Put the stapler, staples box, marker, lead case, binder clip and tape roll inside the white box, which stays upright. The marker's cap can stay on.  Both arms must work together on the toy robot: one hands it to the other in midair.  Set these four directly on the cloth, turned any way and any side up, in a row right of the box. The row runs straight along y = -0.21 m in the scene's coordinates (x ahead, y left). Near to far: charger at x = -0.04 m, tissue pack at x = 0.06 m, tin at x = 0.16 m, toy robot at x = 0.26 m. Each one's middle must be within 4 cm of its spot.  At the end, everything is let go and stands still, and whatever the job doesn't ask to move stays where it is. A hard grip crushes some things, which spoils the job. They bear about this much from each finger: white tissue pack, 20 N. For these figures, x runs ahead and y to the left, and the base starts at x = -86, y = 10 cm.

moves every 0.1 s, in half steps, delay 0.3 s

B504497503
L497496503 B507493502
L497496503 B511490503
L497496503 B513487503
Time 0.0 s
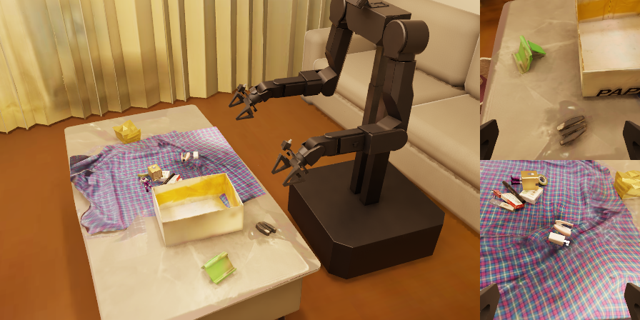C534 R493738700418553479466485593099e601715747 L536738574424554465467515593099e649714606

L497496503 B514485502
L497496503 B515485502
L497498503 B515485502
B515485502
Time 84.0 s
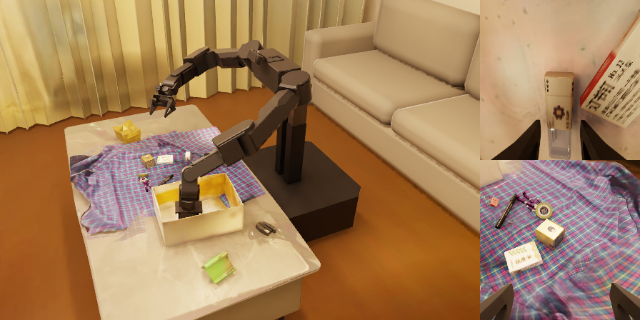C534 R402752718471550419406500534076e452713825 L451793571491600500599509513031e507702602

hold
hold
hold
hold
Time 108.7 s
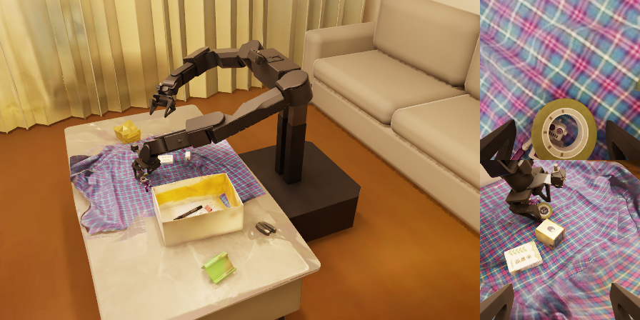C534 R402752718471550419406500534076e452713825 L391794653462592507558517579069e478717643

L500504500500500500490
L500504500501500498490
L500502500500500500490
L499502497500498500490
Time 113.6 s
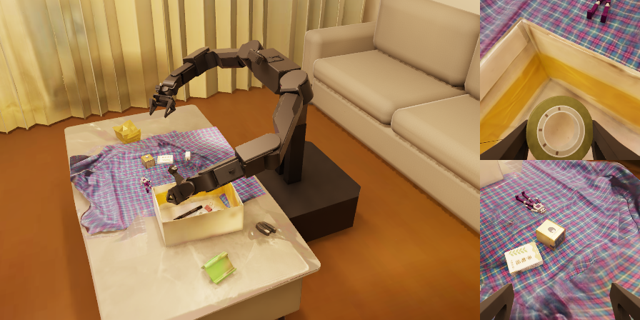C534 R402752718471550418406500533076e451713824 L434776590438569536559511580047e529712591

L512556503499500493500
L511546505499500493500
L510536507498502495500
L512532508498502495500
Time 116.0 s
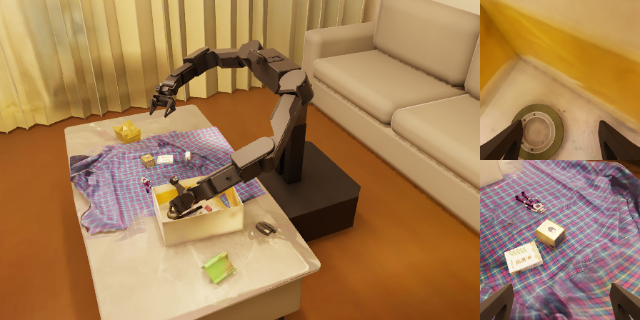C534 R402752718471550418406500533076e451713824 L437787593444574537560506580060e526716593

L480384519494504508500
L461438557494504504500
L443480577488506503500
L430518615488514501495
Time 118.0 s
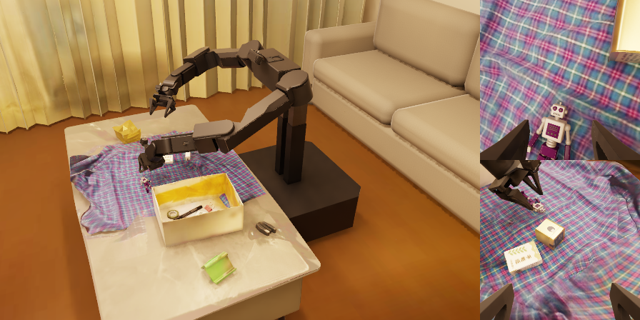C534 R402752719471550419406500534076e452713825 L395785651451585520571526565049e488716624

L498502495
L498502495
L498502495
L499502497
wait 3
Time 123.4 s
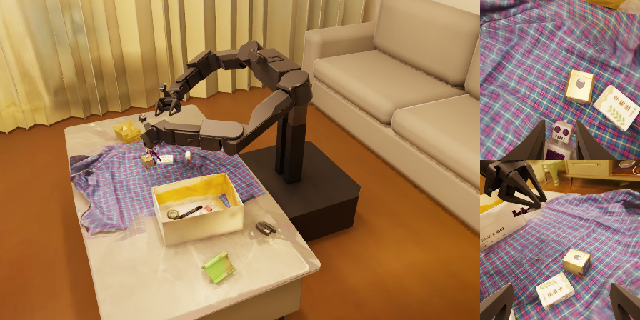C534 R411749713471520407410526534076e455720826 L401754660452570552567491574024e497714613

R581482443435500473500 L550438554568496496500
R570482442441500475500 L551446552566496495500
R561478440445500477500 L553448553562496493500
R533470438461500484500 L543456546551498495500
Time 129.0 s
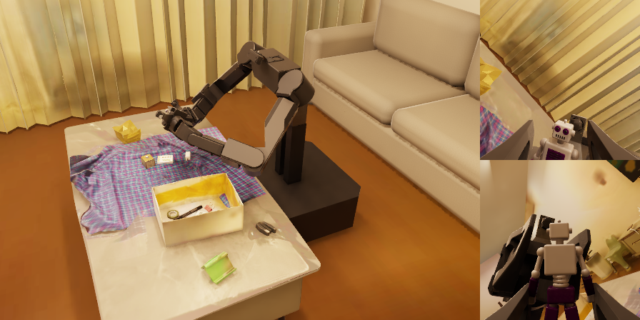C534 R429733678462455419426568497046e454754794 L421725680447494585556422529042e516740609

L506494487
L513486475
R488510497509502500490 L532466444
R476520495517504497490 L546446413
R445536490534508493490 L546442409496496505500
R418552487551510490490 L538444425496496505500e549490470
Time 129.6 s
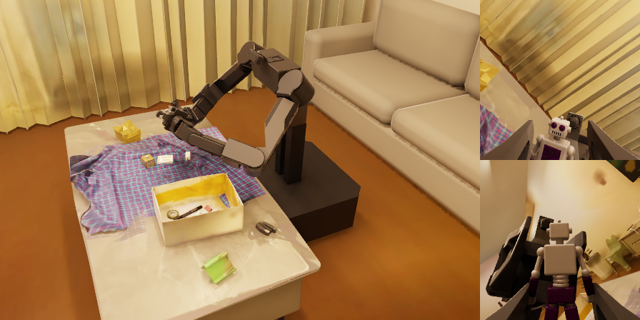C534 R428734677462456419426568498046e454754794 L422724679449494586555421527043e518740607

R398560487561512491490 L528454453e529506489
R389576489570514490490 L520464470504500506500
R386580490570516490490 L512494488
R385578487569516490490 L505500489
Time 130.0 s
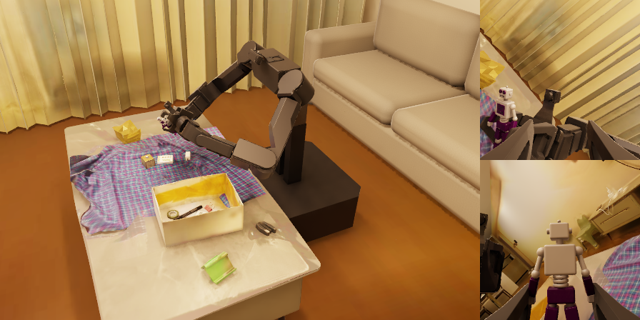C534 R418742673456484412432570521046e450749792 L430715664447495585555422530043e527736600

R392580477569514488490 L504496491e506520507
R392578471570514490490 L504496491e504526511
R389582478570516490490 L502492496
R386586485572518491490 L502494505
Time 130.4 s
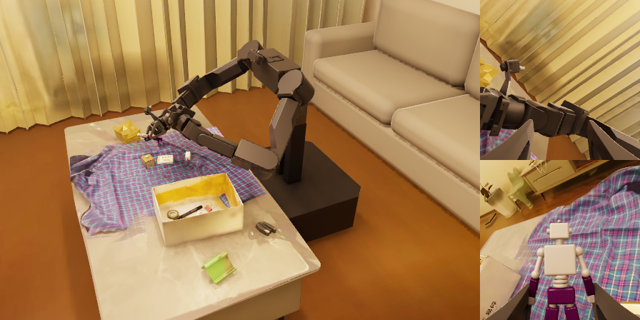C534 R396759671449533421442554561046e439736782 L432713662448494585555422528043e528737600

R402590497565518492490 L501498503
R417586508557518495490 Le498524514
R447584520543514498490 Le497528516
R466578526531514499490 L502496501
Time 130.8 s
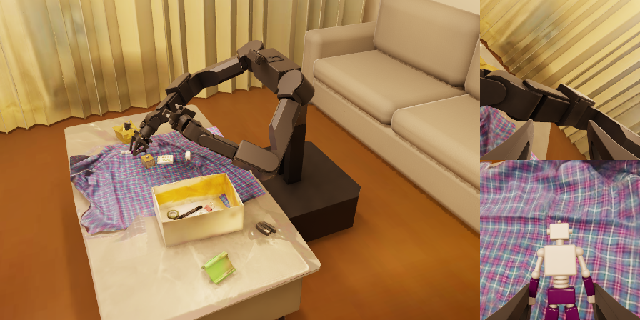C534 R378774664449570450450523584046e433723756 L432713661448494585555422528043e529739601

R479560528518508499490 L502504496
R485550524509506500490 L500504496
R491542524506504501490 L500504496e499522513
R493534519504504502490 L500504496e500524515
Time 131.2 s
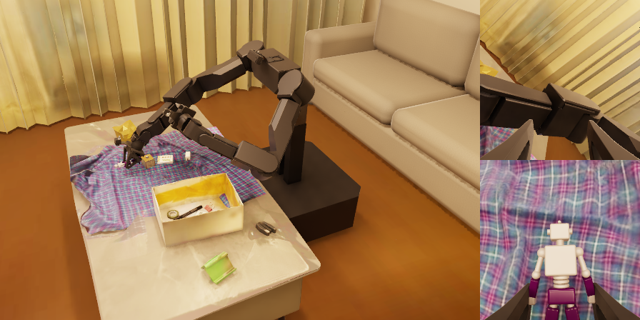C534 R371788663449581472456503590046e437719734 L432712662448493585556422528043e528742603

R498520508
R502512505 L500502504
R500508504503500499524
R501508503503498499524
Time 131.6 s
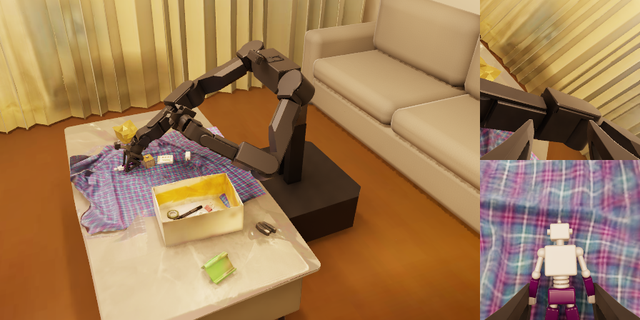C534 R369793665448582475458501591046e439721730 L432712661447493585556422528043e529744604

R500508504504500502517
R498506504
R501506503
R501506503
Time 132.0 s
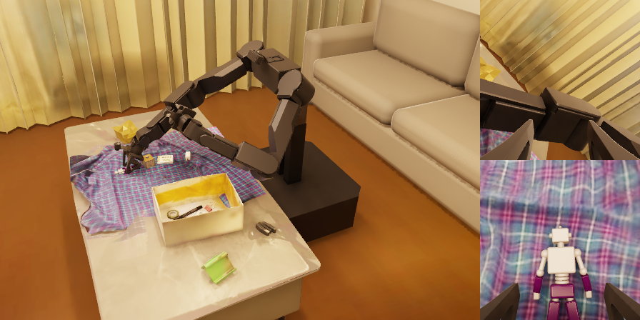C534 R369794665449582475457501590068e439722730 L432712661448494585556422529043e529744604

R501506503
R499504502
R501504503
R499504502
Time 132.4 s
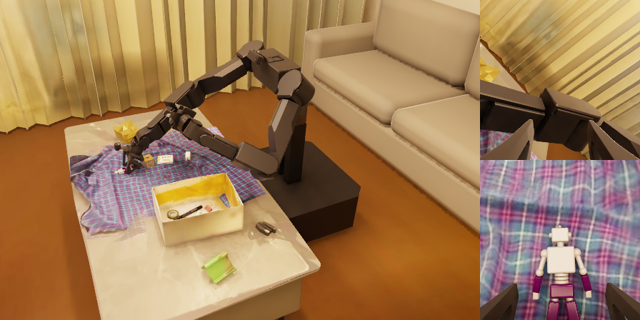C534 R369794665448582475457500590069e440722729 L433712661448494585556422528043e529744604

R499504502
hold
R500486500
R500472500
R498428499
R486388516
R474362543495498506500
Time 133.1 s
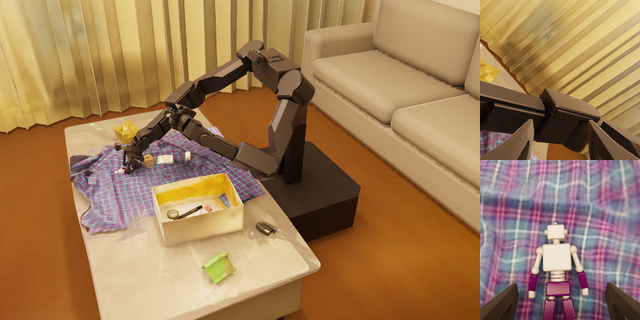C534 R370794665449583477458500591069e439721731 L432712661448494585556422528043e529744605

R480368561496498505500
R491404566
R494426557497496503500
R499448535497496503500
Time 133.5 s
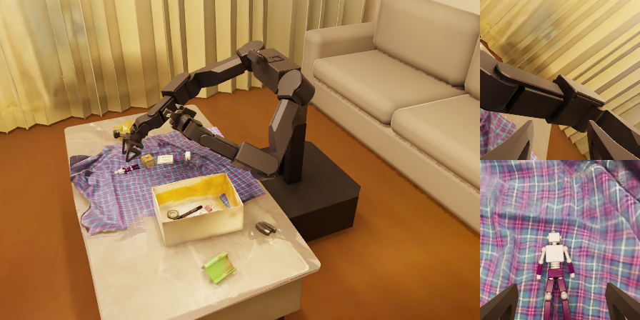C534 R370776670449583477458500591069e433713741 L433712661447494585556422528043e529744604

R496460527
R495474515
R491482509
R489484510
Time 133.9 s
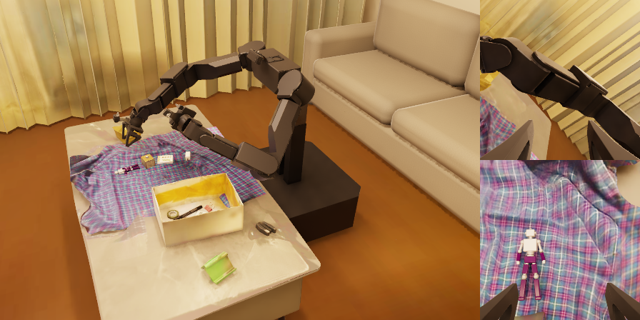C534 R370765679450583476457500590069e430707755 L432712661448494585556422528043e528744605

R489484510
R489484510
R489484510
R491488509
R496494505
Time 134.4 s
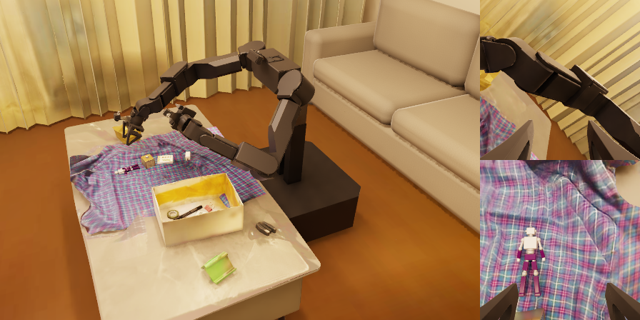C534 R370764680450583475456500590069e429707756 L432712661448494585556422528043e528744605

hold
hold
hold
hold
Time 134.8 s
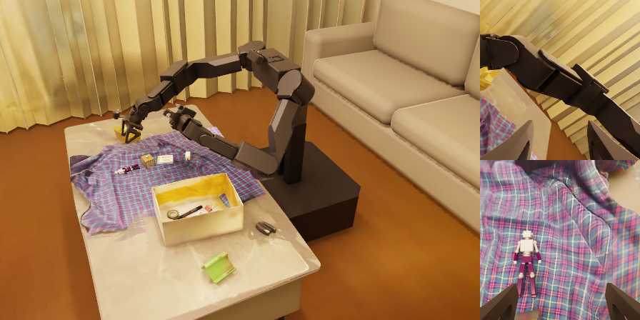C534 R369763681449582476457500590069e429706757 L432712661448494585556422528043e528744605

hold
hold
hold
hold
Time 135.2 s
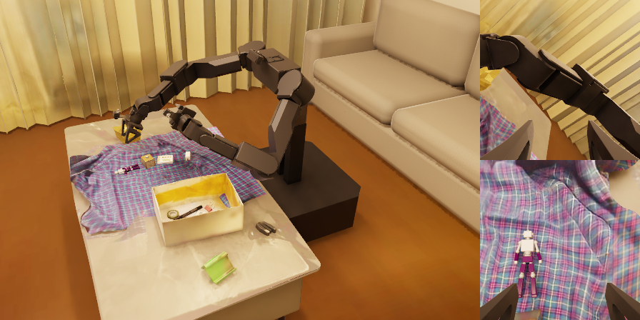C534 R369763681449582475457500590069e429706757 L432712661448494585556422528043e528744605

hold
hold
hold
hold
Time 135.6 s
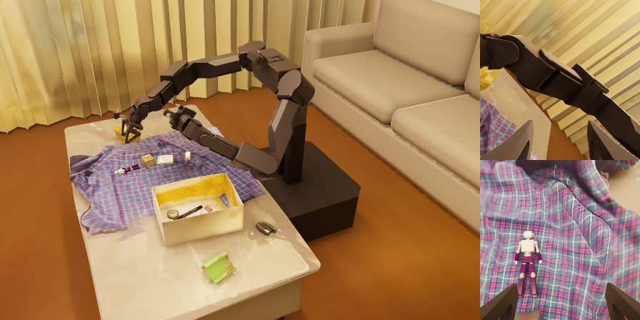C534 R369762681449582475457500590069e429706757 L432712661448494585556422528043e528744605

hold
hold
hold
hold
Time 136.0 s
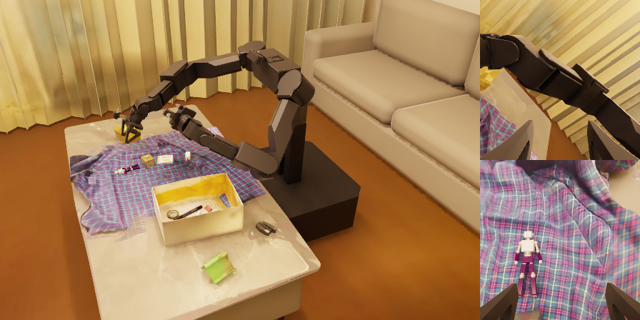C534 R369762681449582475457500590069e429706757 L432712661448494585556422528043e528744605

done
